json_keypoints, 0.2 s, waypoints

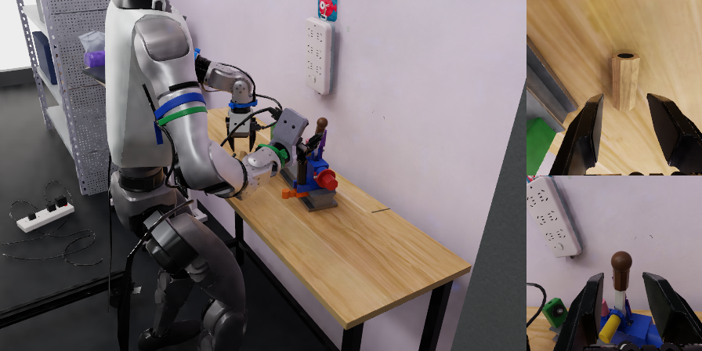R 301 -47 191, 86 48 15, 51 -81 -28, 37. L 220 204 50, 1 1 -100, -94 35 -1, 39. Camera -87 -875 585, 28 83 -48, 95 -32 0
{"right": {"points": [197.6, -105.0, 172.5, 286.8, -24.0, 199.0, 315.5, -70.2, 183.0]}, "left": {"points": [218.6, 203.4, 170.2, 191.7, 214.4, 50.1, 247.5, 193.7, 50.4]}}

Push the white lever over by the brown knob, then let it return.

{"right": {"points": [197.5, -105.0, 172.6, 286.7, -24.0, 199.1, 315.4, -70.3, 183.0]}, "left": {"points": [218.2, 204.5, 164.1, 191.5, 215.2, 43.9, 246.5, 194.9, 44.2]}}
